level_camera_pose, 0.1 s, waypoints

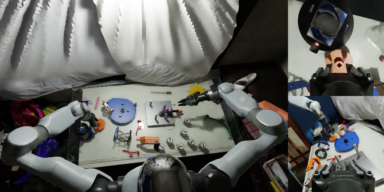R 231 1023 477, -91 41 -10, 9 42 90, 25. L -338 1180 393, 16 99 6, -34 0 94, 38. Camera 1230, 0 89 46, 100 0 0
R558756369409541490509542590025 L415795348516599506466500594038

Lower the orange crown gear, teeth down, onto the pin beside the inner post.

L416796348516598506466500594039
